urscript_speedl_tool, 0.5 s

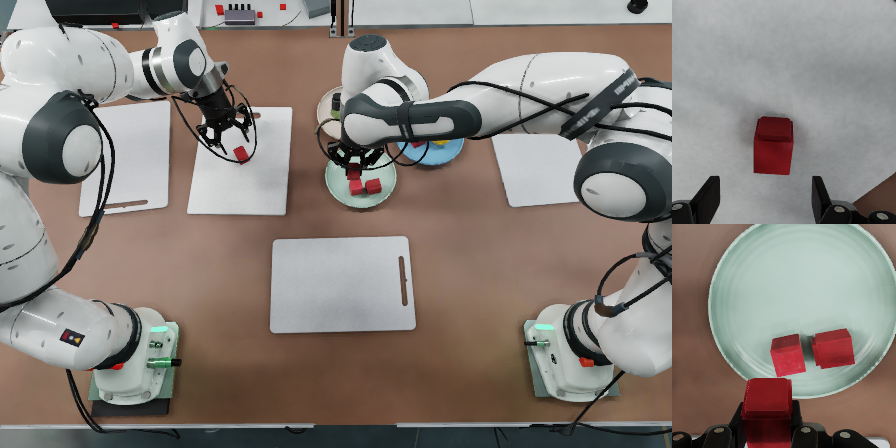R 37 907 490, -4 97 -23, 100 4 0, 32. L -287 962 599, 22 91 -34, 84 0 55, 67. Camera 1038, -1 93 36, 100 1 0

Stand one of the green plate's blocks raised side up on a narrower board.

speedl(in_tool([-0.135, -0.031, -0.001, -0.02, 0.60, 0.16]), a=5) # right
rq_move(255) # right
speedl(in_tool([0.004, -0.002, 0.005, 0.00, -0.59, 0.00]), a=5) # left
rq_move(61) # left
